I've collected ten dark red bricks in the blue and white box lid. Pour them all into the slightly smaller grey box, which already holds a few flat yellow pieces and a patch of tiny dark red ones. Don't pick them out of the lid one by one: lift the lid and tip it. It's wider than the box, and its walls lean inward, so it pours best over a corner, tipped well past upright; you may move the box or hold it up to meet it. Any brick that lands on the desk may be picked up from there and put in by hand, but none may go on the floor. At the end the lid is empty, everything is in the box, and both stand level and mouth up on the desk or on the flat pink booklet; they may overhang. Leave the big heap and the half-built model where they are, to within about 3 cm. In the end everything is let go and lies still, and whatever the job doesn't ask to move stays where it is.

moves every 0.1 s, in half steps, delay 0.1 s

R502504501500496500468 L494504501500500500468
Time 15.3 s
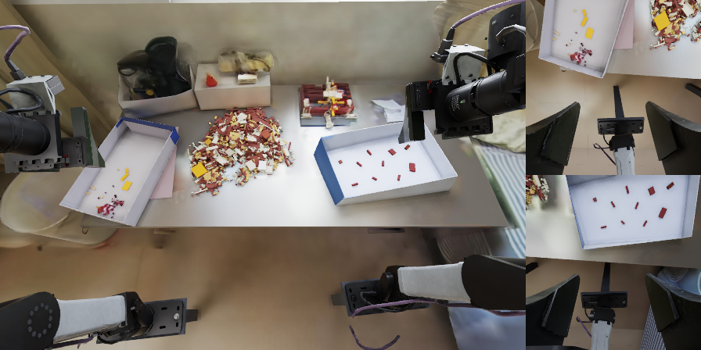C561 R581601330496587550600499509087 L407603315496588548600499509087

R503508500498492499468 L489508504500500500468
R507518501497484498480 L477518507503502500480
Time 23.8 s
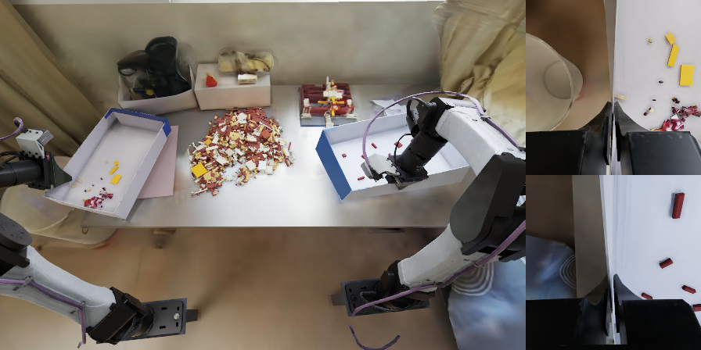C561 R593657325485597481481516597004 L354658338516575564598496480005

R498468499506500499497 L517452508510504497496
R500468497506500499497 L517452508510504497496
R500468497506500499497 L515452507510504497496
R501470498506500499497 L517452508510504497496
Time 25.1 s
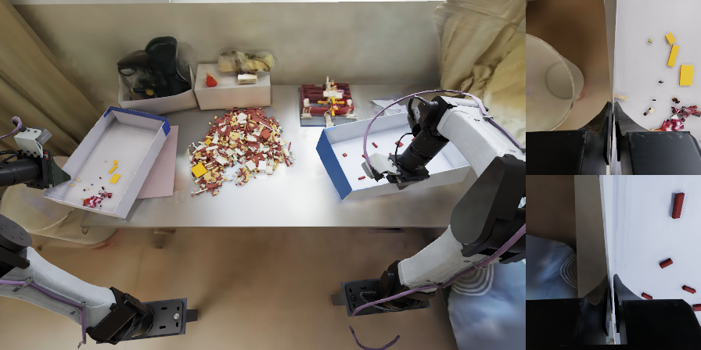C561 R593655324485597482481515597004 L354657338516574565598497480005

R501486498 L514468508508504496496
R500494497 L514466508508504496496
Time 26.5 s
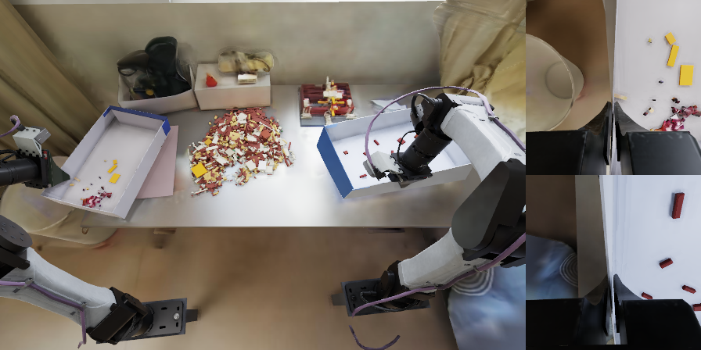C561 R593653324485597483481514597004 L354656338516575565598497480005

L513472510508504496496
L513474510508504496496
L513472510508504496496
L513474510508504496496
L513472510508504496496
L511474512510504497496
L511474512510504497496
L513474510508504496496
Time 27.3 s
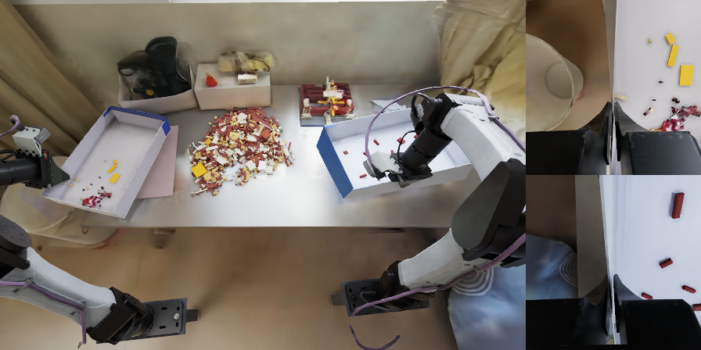C561 R593653324485597483481514597004 L354656338516575565598496480005

L514474508508504496496
L514474508508504496496
R491498498500504500497 L513474510508504496496
R480496497500508500497 L514474508508504496496
R453490491498516503497 L515474510508504496496
R430484485496524505497 L515474510508504496496
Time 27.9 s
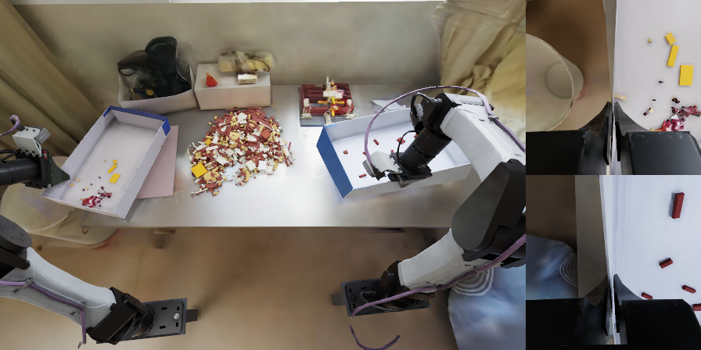C561 R592652324485598484481514597004 L354656338516575565598496480005

R413478481494532511497 L518472509508506496496
R405472478492538514497 L522472507508506496496
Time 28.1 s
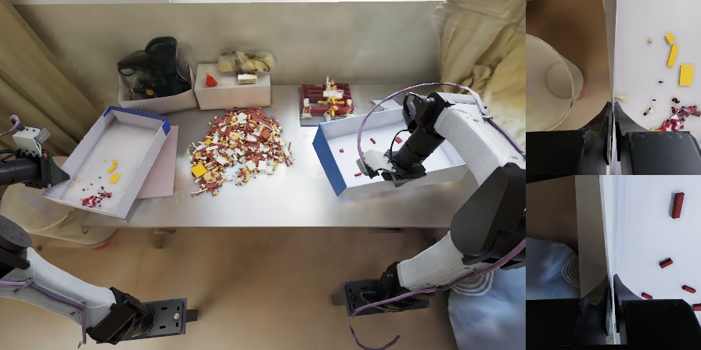C561 R586650324485598484485513598004 L354656338516575565598496480005

R406470476490542515497 L522470507508506496496
R407464479489542517497 L528468507508508496496
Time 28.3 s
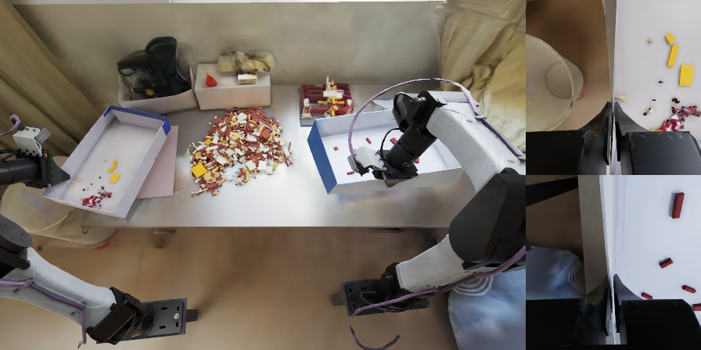C561 R581649323482597484490514599004 L354655338516575565598497480005

R407460479489542520497 L531472506507508495496
R405456481488544521497 L533474503507510495496
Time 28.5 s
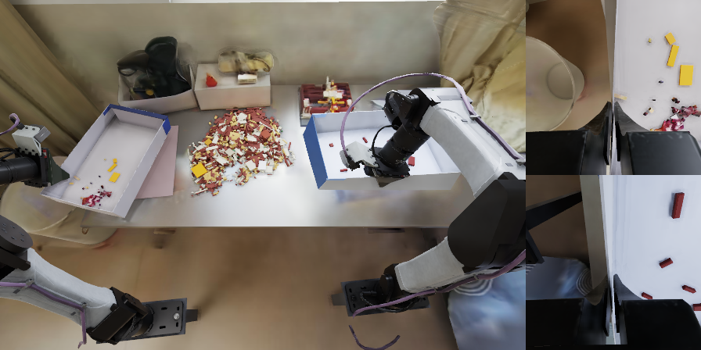C561 R574646323478596485497515599004 L355654339516574565598497479005

R431470484489534517497 L530478504507508495496
R431466484488534518497 L533476503507510495496
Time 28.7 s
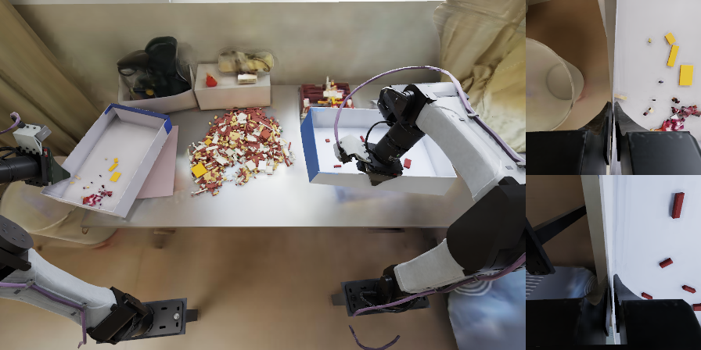C561 R566642322472595486506516599004 L356653339517574565598497478005

R428460484488534521497 L537478501505510494496
R417452485488536524497 L543480501505512494496
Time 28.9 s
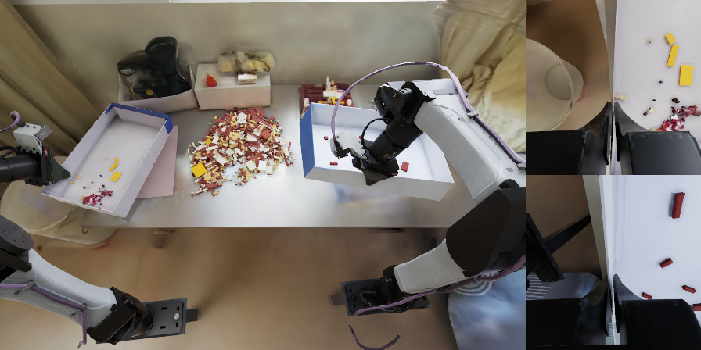C561 R564640322469594487511517598004 L357653339517574565597497478005

R412444486490536528497 L550480499505514494496
R412438486489536530497 L554480497505514494496
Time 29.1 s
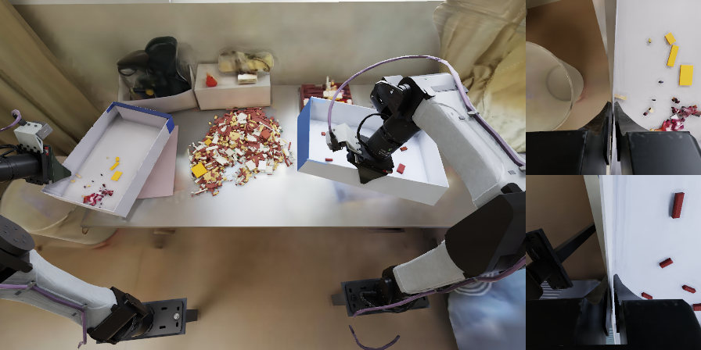C561 R557635321463592489518519597004 L358651339517574565597498476005

R416438487489536530497 L555482495503514492496
R418434488489534533497 L559484496505516491496
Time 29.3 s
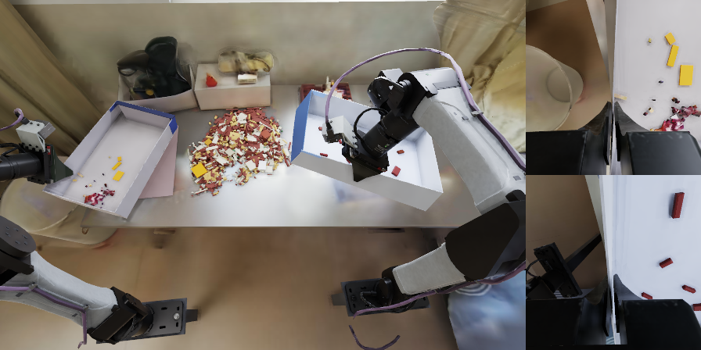C561 R551630321457590491524521595004 L361650339519574564597498474005

R419432486489534533497 L562486496503516490496
R425434489491530534497 L561488495503516490496
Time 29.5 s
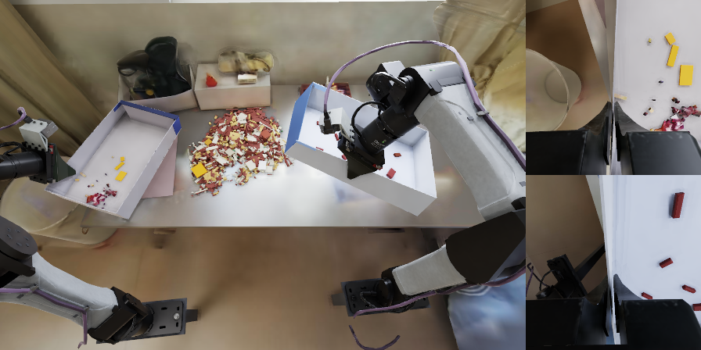C561 R546625320451587494529523593004 L364649339521574564596498472005

R425430491493528535497 L565486495503516492496
R425424494493528538497 L569486494503516492496
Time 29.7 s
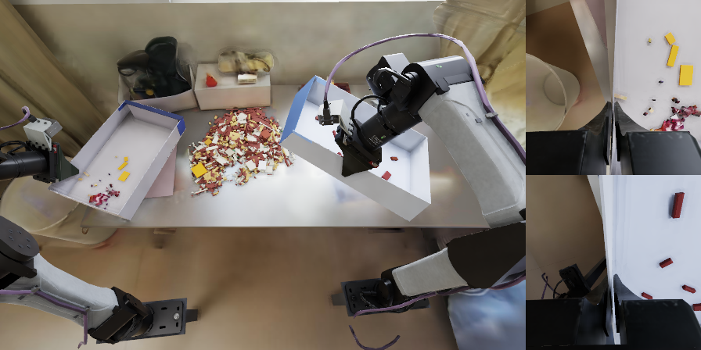C561 R543622320446584496533525591004 L366649339522574564595498470005

R432430499495524535497 L566486494502514491496
R433424500499524537497 L566484494502516491496
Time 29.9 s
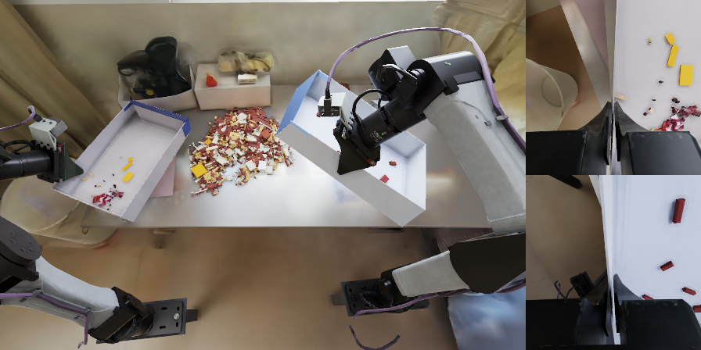C561 R538615318440580499538530588004 L371648339524574563594497466005

R433418503500524538497 L569486494502516491496
R437420509503520538497 L569490491502514491496
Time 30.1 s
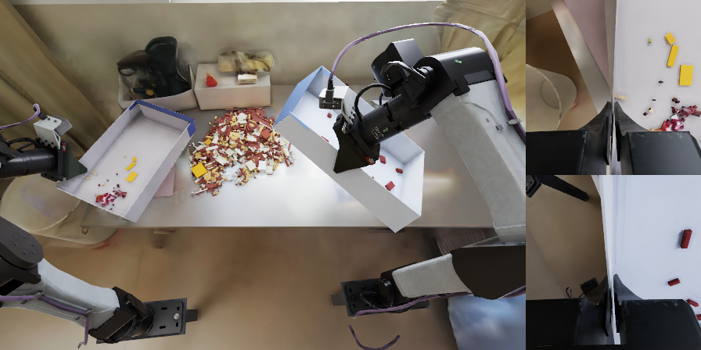C561 R535610317435576501541533585004 L374647339526574562593498464005

R436414513506518541497 L574488490502516491496
R436410513506518543497 L576488491502516491496
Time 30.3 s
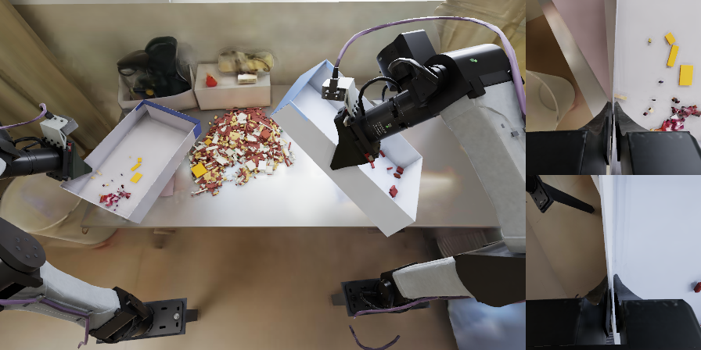C561 R533606317432573505543535583004 L378646339527574561592497462005

R439410513508516542497 L570488492502514491496
R442400512509514543497 L574488490500514490496
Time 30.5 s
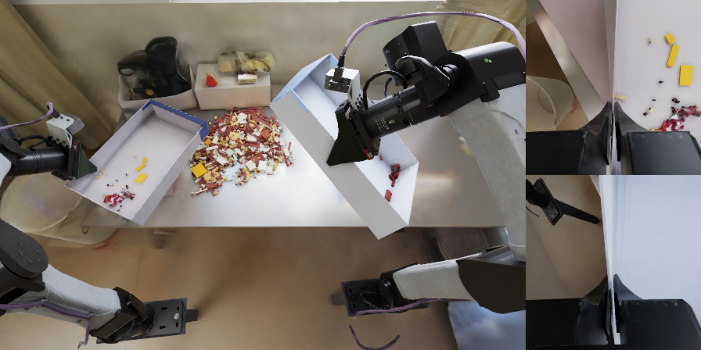C561 R530601316427568508545538581004 L382645339529574561591498458005

R444392512512514543497 L576490491500514490496
R446390513514512544497 L577490490499514489496
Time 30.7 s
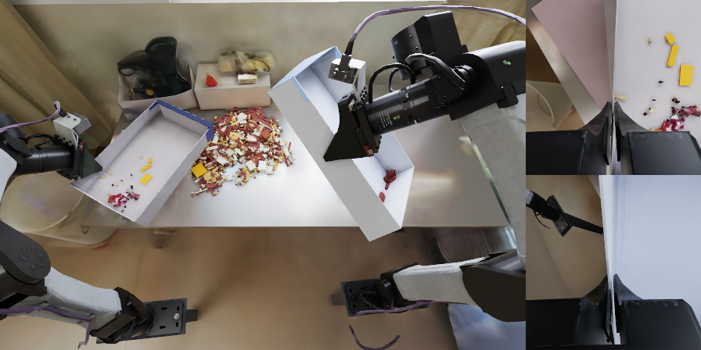C561 R527595316423562512546541579004 L386644339531574560589498455005

R450386509512512546497 L583490489499514489496
R454382509511512547497 L583490489497512488496
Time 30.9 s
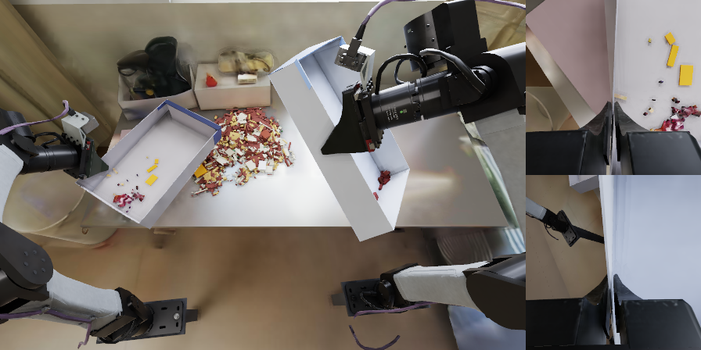C561 R525588315419556517546543578004 L391643339534574559587499451005

R457378509511512547497 L584490488497510488496
R461374510507514549497 L587488487497512488496
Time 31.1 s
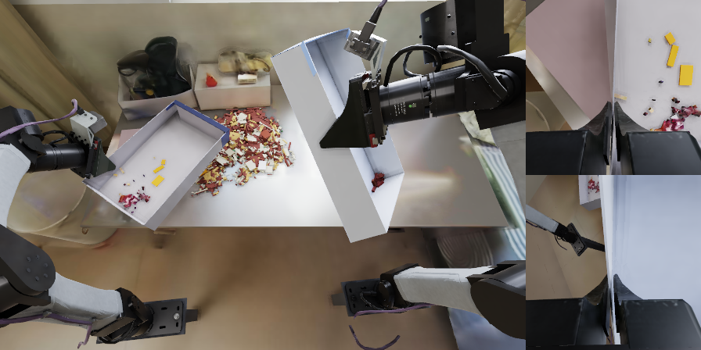C561 R523582315416550521546546576004 L397643339537574557585498448005

R465372508504514549497 L591488485496512489496
R470388509504512544497 L577490487496510489496
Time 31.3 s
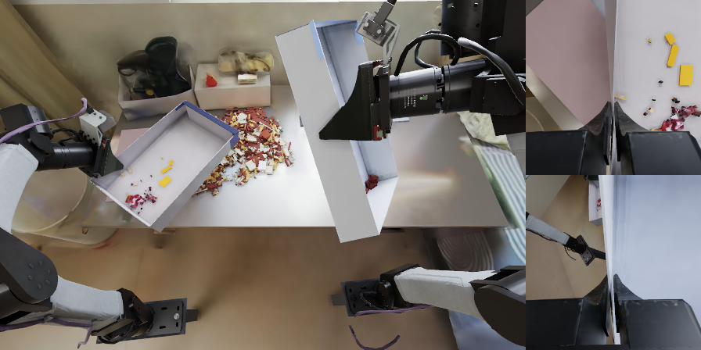C561 R522573314413541527546552572004 L405641339540573555583497444005

R473386512498514544497 L581490488493510489496
R479382514495516547497 L584490488493510489496
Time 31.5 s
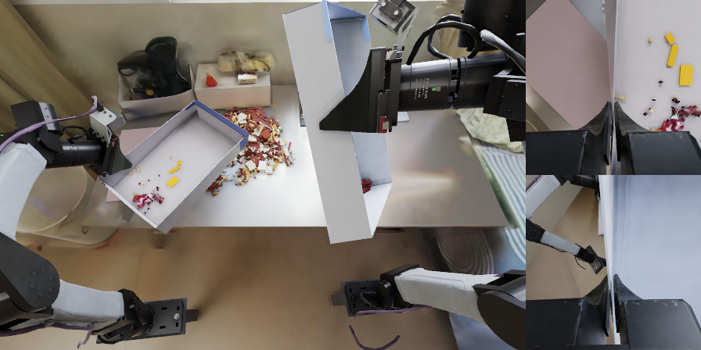C561 R521569314411536529546556569004 L409640339542573554581497441005

R480398515499512540497 L570494486492508491496
R485394519498514542497 L574490485493508492496
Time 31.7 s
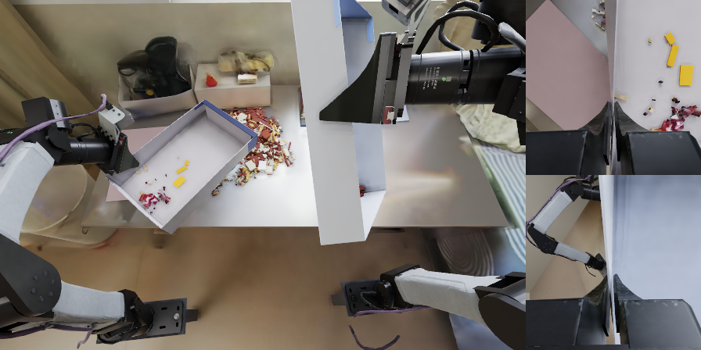C561 R520563314410530532544563564004 L416639339545572552578496438005

R488386521496518543497 L575488483492508494496
R490404523501514537497 L558492485494506495496
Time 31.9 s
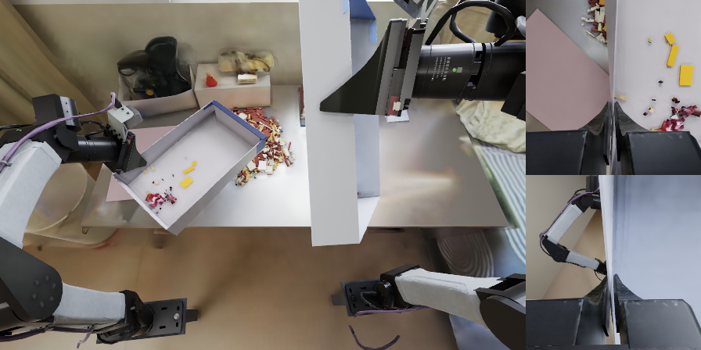C561 R520557314409524535541571558004 L422638339548572550576495435005

R493402535500520538497 L565488485494508495496
R495400547497528539497 L566484488494508495496
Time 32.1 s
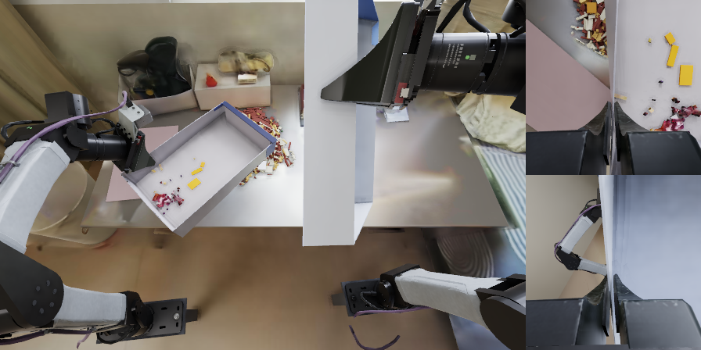C561 R519553314409520537539574555004 L427637338550572548573494432005

R495394567498536542497 L572478490494510495496
R492392583499542543497 L579468494497512495496
